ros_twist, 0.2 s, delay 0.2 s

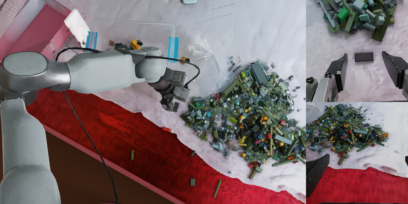R 305 -335 228, 80 20 -57, 25 -97 1, 100. L 488 126 35, 5 -31 -95, -99 -16 0, 49. Camera 125 25 1274, 25 14 -96, 48 -88 0

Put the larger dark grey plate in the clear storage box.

right_twist: {linear: {x: 0.000, y: 0.000, z: 0.000}, angular: {x: 0.00, y: 0.00, z: 0.00}}
right_gripper: {position: 0.100}
left_twist: {linear: {x: 0.000, y: 0.010, z: -0.016}, angular: {x: 0.00, y: 0.00, z: 0.00}}
left_gripper: {position: 0.049}
